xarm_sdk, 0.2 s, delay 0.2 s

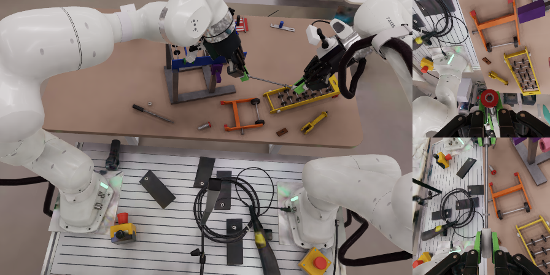R 269 -288 229, -25 59 -77, 94 -4 -34, 14. L 285 -116 252, -18 -48 -86, 98 -7 -17, 11. Camera -258 -27 1010, 40 1 -92, 6 -100 1
right.set_servo_cartesian([269.4, -287.9, 228.8, -156.2, -33.3, 74.0])
right.set_gripper_position(140)
left.set_servo_cartesian([284.8, -115.7, 251.9, -168.9, 29.2, 91.4])
left.set_gripper_position(116)

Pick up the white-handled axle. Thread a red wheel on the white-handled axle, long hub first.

right.set_servo_cartesian([269.5, -288.0, 228.7, -156.2, -33.3, 73.9])
right.set_gripper_position(0)
left.set_servo_cartesian([283.3, -127.3, 249.4, -169.0, 29.3, 91.5])
left.set_gripper_position(0)
